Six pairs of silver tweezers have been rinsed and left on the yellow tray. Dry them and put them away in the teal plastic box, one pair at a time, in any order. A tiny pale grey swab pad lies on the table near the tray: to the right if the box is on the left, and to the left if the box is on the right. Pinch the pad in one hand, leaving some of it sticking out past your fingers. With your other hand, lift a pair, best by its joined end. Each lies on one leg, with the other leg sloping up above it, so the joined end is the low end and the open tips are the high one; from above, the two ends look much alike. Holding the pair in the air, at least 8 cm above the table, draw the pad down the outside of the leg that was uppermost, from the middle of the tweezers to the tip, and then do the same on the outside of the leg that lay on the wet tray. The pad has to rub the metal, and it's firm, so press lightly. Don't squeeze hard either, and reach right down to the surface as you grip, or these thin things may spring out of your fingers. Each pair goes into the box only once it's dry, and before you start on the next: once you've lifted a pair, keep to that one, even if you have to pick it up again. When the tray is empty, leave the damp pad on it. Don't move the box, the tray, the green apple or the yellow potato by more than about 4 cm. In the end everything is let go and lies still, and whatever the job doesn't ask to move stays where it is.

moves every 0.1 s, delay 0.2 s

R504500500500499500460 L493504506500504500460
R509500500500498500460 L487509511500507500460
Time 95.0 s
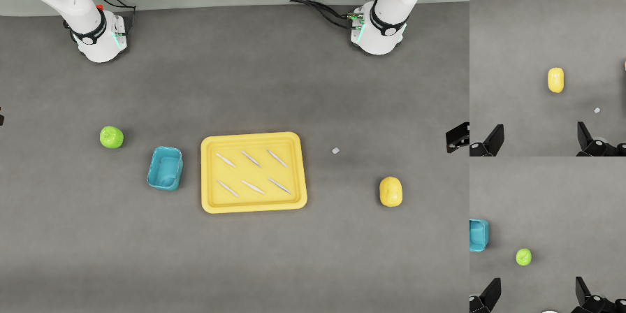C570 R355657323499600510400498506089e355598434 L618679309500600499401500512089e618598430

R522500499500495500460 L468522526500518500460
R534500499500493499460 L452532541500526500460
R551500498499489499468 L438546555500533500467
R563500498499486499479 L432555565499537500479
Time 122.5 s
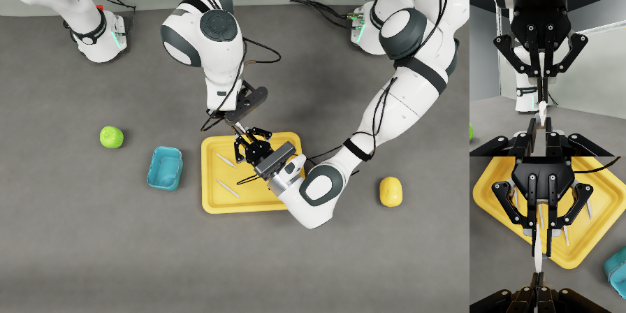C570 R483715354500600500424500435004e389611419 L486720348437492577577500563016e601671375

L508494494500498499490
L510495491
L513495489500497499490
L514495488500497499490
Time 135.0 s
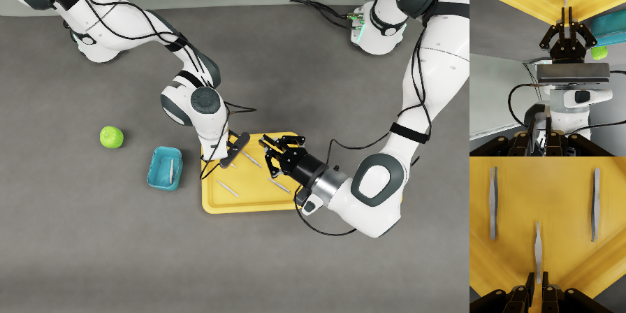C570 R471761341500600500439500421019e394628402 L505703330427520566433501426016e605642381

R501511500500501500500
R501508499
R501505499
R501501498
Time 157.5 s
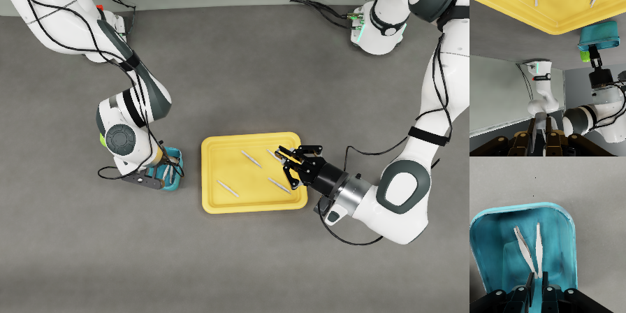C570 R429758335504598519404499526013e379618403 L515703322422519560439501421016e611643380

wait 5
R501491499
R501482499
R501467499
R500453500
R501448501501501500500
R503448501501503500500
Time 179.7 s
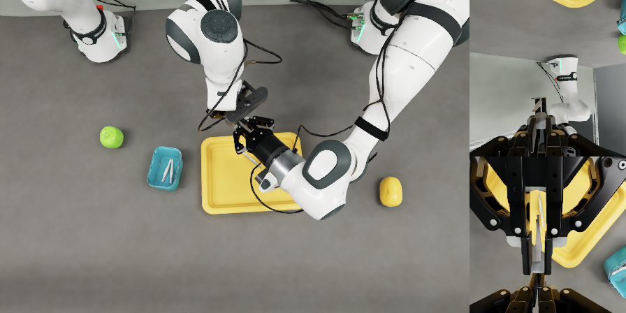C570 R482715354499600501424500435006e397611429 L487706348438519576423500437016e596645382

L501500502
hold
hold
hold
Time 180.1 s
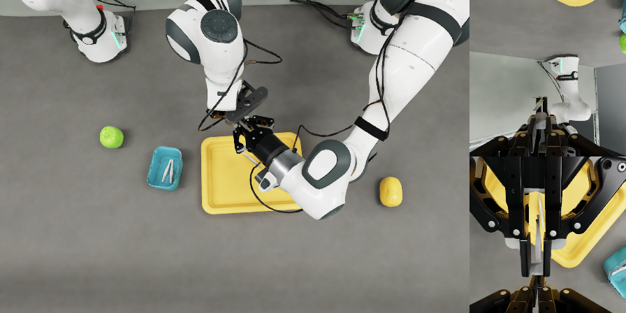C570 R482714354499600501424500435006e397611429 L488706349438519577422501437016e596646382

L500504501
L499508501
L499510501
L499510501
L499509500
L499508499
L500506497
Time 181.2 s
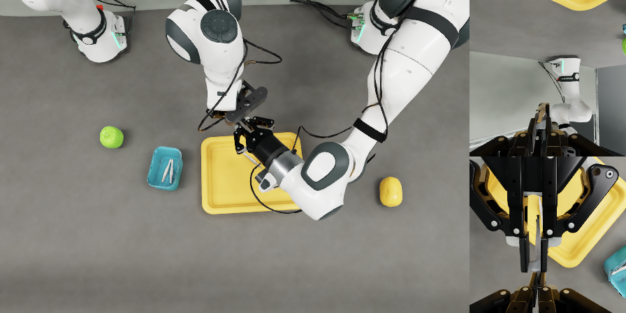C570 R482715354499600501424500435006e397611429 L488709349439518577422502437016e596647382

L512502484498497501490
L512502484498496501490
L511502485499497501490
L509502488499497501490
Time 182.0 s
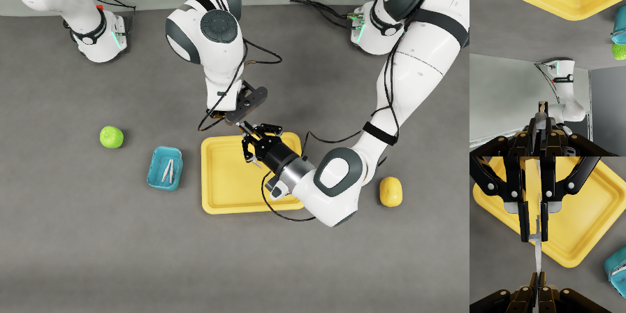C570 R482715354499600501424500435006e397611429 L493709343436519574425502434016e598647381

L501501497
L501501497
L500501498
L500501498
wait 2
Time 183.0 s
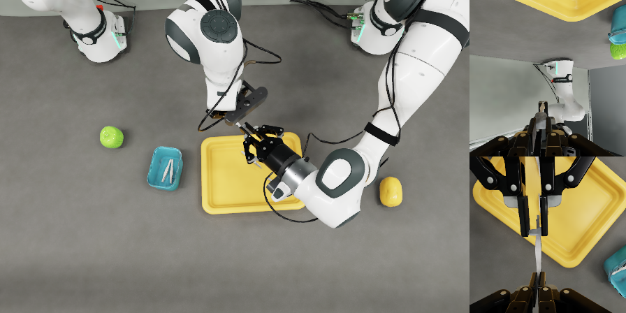C570 R482715354499600501424500435006e397611429 L493709342435519574425501434016e599647381

L509498489500497500490
L513496486500496500490
L516494483500495500490
L512495487494498506490
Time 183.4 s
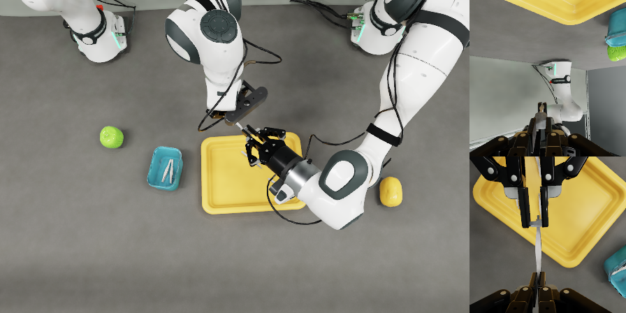C570 R482715354499600501424500435006e396611429 L495710340434519572426501432016e599647380

L506495493487501512490
R500503500 L501500498471506524490
R500503500 L497506501458509534490
R500503499 L498511504451510539490
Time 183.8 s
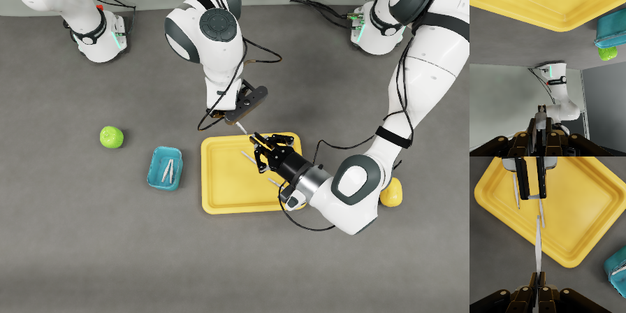C570 R483714354500600500424500435006e396611429 L500711335431520569428489432016e602647380

R499503499 L500508507461508530490
R499503499 L503508509461508531490
R499503499 L505503510471506522490
R500503499 L505505510466506527490
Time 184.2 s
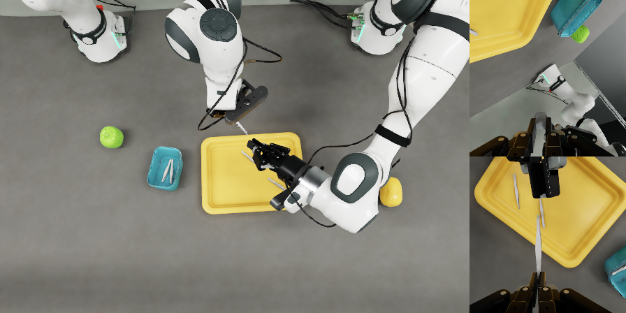C570 R483714354500600500424500435006e396611429 L498715333427523565438437453016e603646380

R500502499 L504503511473505520490
R500502499 L504505511466506527490
R501502499 L503502511473505521490
R501502499 L503504511467505528490
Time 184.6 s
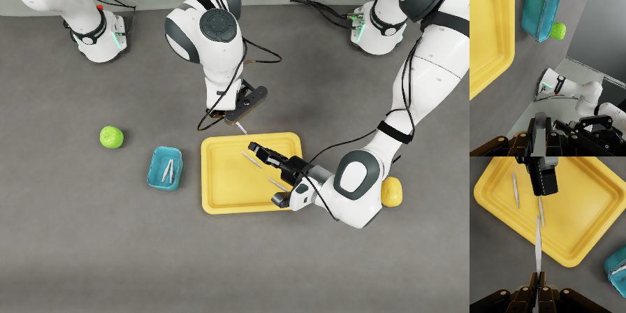C570 R482714354500600501424500435006e396611429 L499719332423523560458412480016e606645380

L502501510475504523490
L501503509469504530490
L499500508476503524490
R501499499 L497503506469504535490
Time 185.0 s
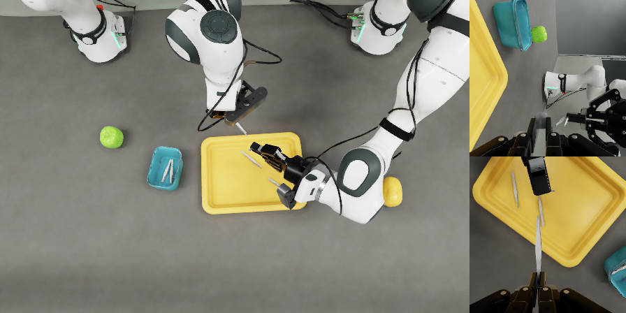C570 R482715354499600501424500435006e396611429 L500722332421521557482402511016e610645380

R501499499 L496505505465505541490
R501499499 L495503503470504537490
R501499499 L495503502467505542490
R501499499 L496500499462508548490
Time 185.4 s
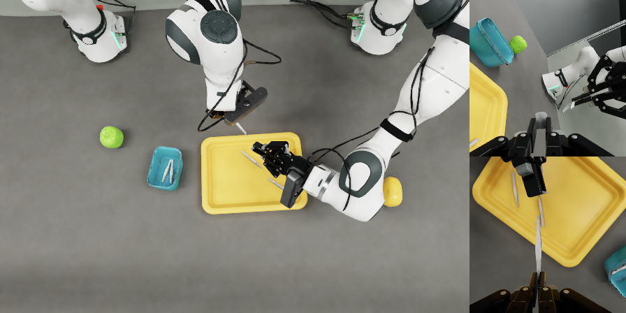C570 R482715354499600501424500435006e397611429 L501725334418514556514411543016e613648378

R501499499 L496494499455512553490
R501499499 L497493497452514555490
L497493494460512546490
L497494493469509536490
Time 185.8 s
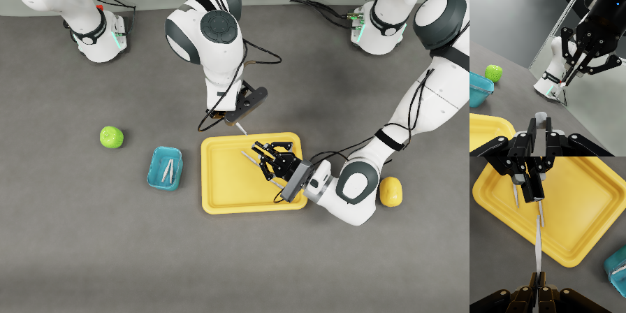C570 R482715354499600501424500435006e397611429 L501727336420499560553451569016e616660374

L490495499481507521490
L484494507489507511490
L476491519494508505490
L471488527496509502490
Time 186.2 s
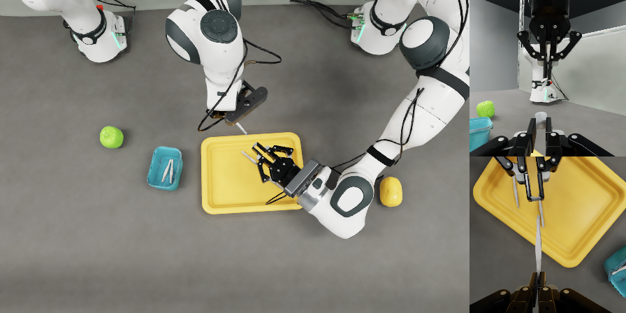C570 R482714354499600501424500435006e397611429 L500727335427492568568494573016e612674373

L471486530498509501490
L474486529498509501490
L480487524498507500490
L485487519498506500490
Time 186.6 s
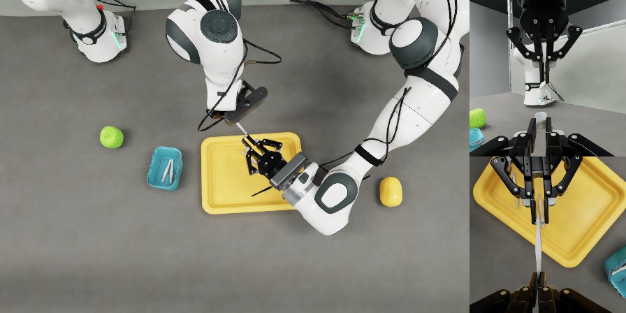C570 R482714354499600501424500435006e397611429 L493726342432492573573498568016e607676373

L490489513499505499490
L494490510499504499490
L497491507499503499490
L498491505499503499490
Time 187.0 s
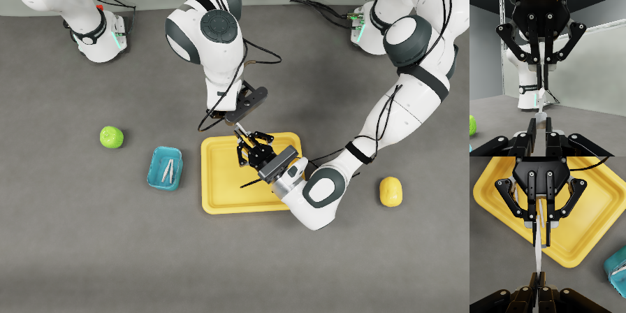C570 R482714354499600501424500435006e397611429 L488724347435491576576499565016e604676374

L499491504499503499490
L499491504499503499490
L499491504499503499490
L499491504499503499490
L499492503
L500494501
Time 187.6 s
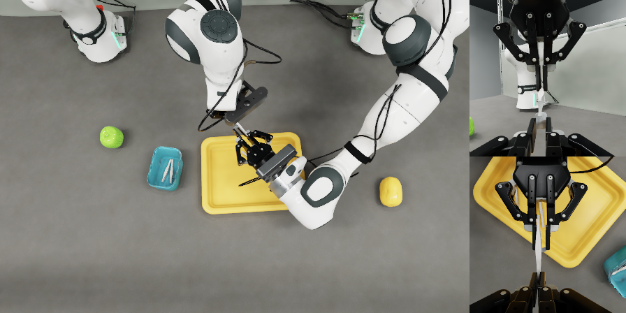C570 R482714354499600501424500435006e397611429 L487724348436492577577500564016e603676374

L502497500
L502499500
L502500500
hold
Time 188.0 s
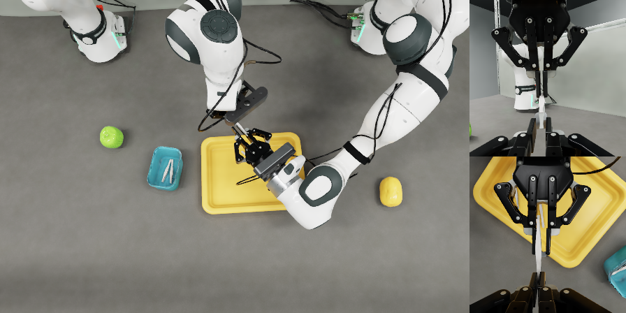C570 R482714354499600501424500435006e397611429 L487722349438493578578500563016e603675374

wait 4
L500496501
L500492502
L500490502
L500490502
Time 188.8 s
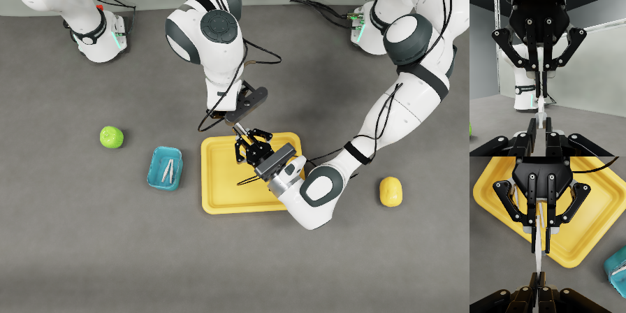C570 R482715354499600501424500435006e397611429 L487722348437492578578499563016e603675374

L501492502
L501493502
L503495500499499499490
L505495498
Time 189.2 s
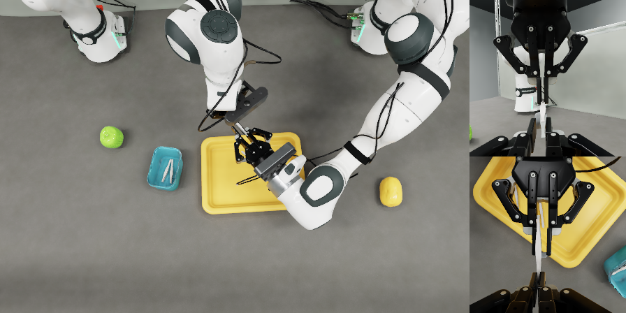C570 R482715354499600501424500435006e397611429 L487720348437492578578500563016e603675374

L508495494500498499490
L511495490500497499490
R498501501 L513495487500496499490
R498501502 L515495485500496499490
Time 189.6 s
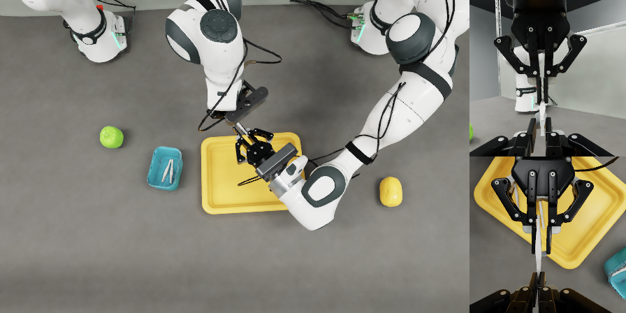C570 R483714353500600500424500435006e397611429 L488719347437492577577500563016e604674374

R498501502 L514494485500496500490
R498502502 L513494486500496500490
R498502502 L510494490500497500490
R498501502 L508494492
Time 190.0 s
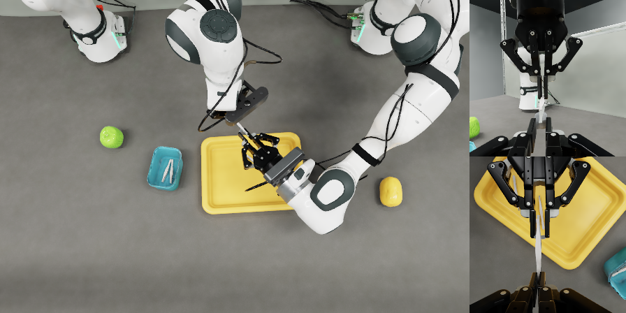C570 R483714353500600500424500435006e397611429 L492720343434492575575499566016e607674373

R499501502 L504493496
R499501502 L502493498
L501493499
L501493499
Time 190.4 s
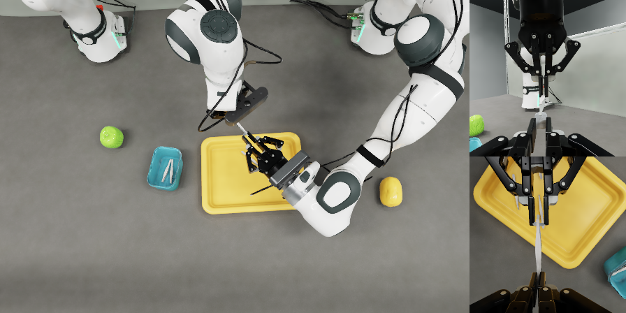C570 R483714354500600500424500435006e397611429 L494720341433492574574499567016e609674373

L501493499
L501493499
L501493500
L501493500
L500494500
L499494500
L498495499
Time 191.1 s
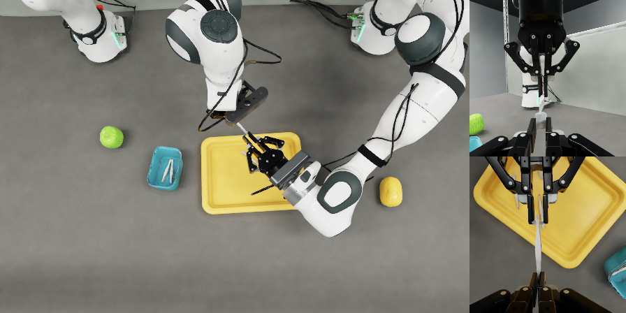C570 R483714354500600500424500435006e397611429 L495719340433494574574499567016e609673373

L498496499
L498497499
L499498499
L499498499
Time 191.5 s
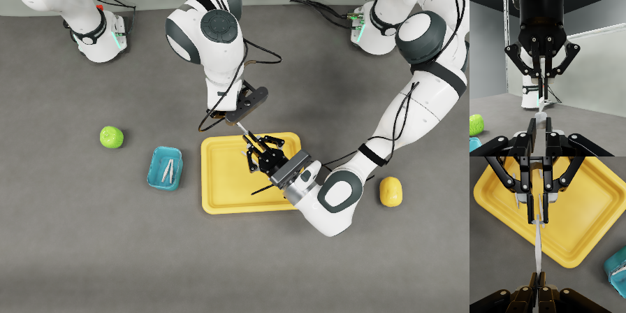C570 R483714354499600501424500435006e397611429 L495719341433493574574499567016e609672373

hold
hold
L501499497500498501490
L503500495
L507502491500497500490
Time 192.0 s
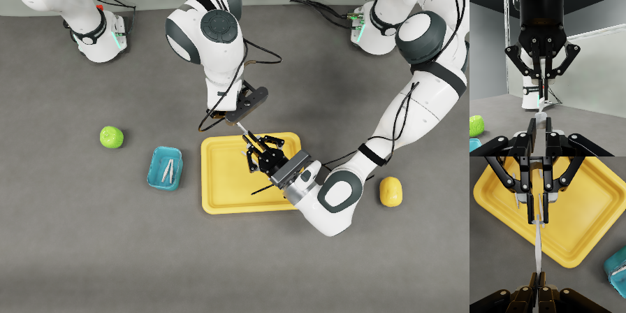C570 R482714354499600501424500435006e397611429 L494718341433493574574499567016e609672373

L511503488499497500490
R490501497501504500495 L515506484499496499490
R481501493502508499495 L518509482499496499490
R458499484504520499495 L516509487505498492490
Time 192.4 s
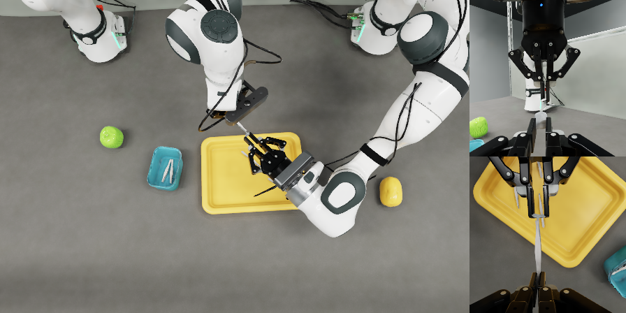C570 R482715354499600501424500435006e396611428 L496717338431491572572500569016e610672373

R438496475505530498495 L512510492512501486490
R421495471507537499495 L509507495528504472490
R413495473507540499495 L508505494541506461490
R411511476508542500495 L510503492551507453490
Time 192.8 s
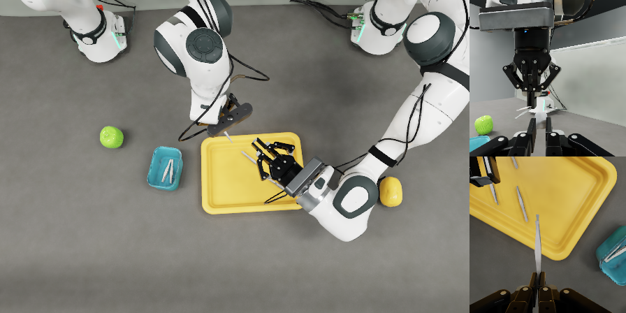C570 R470718349497600506414501449006e394611427 L501715333429488569570490571016e614672373

R413528479508542501495 L511503490555507449490
R425546483507538501495 L511503490557507446490
R436557483505534502495 L511503492557506445490
R461565485502524501495 L511502495557505444490
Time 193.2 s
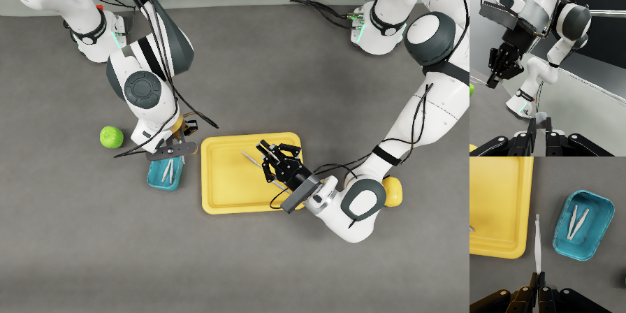C570 R443724341499598517401501486006e388609423 L504711330427481565557430544016e615670373

R480570487499516501495 L512502497557504443490
R496561489498509501495 L513503497556502441490
R504550490497505501495e514520480 L514503497556501439490
R507533491497503499495e507514485 L514503497554500438490
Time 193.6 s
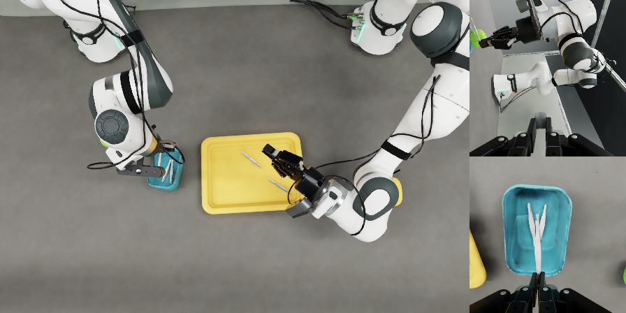C570 R428744339501597523400499509006e389613417 L507706325421482559512402486016e617662374

R508520489496502498495 L513504498550500440490
R506506487496503498495 L510507500537500453490
R506502487496503497495 L508507499536501452490
R507503488496502497495 L506509498536501452490
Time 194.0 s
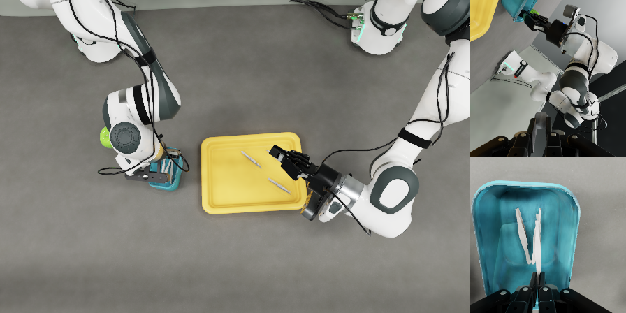C570 R427757340499597524401497510006e393618412 L512702323416496554463431438016e618648378

R507503488496502498495 L504512498530502459490
R506504489497502498495 L504513498523503465490
R506503489497502498495 L506514498518505470490
R506501488497502498495 L506518498511505477490
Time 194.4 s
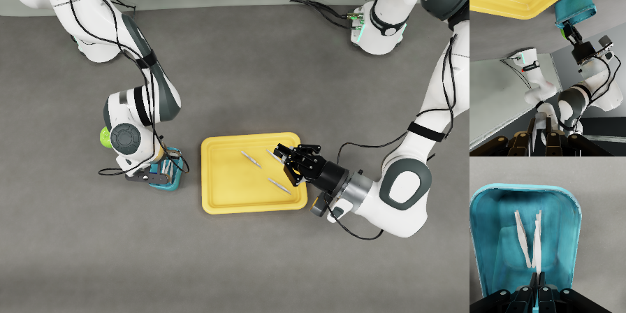C570 R428758339500597523401497511006e393619411 L514699322417507555445477420016e616642380

R506500488496501498495 L505520499504505483490
R506500488496501498495 L503521499500504488490
R506500488496501498495 L503522500498504491490
R506500488497501498495 L503522500497504492490
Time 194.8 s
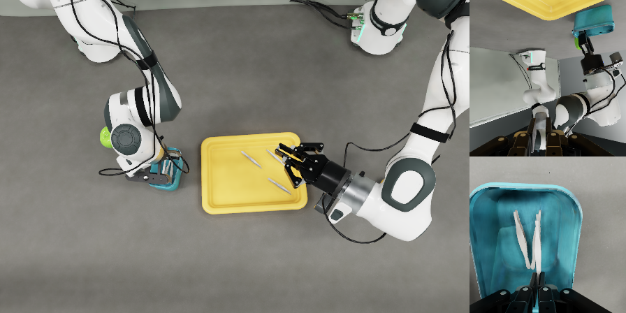C570 R428759339500597523401497511006e394619411 L515698321419512557442498419016e614641381

R505499490498501498495 L503521500497504492490
R504498493 L501518499497504493490
R502498495 L500513498498503495490
R501499498 L500508497499502498490
